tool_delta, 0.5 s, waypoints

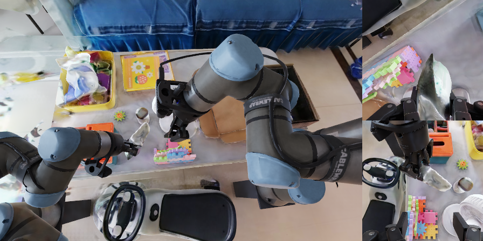R -7 494 189, -40 92 -3, -9 0 100, 67. L -134 667 166, 35 91 21, -88 24 42, 40. Camera 827, 7 92 38, 100 -7 0

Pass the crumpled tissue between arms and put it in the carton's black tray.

R500500500500500500501 L452467432531522584460
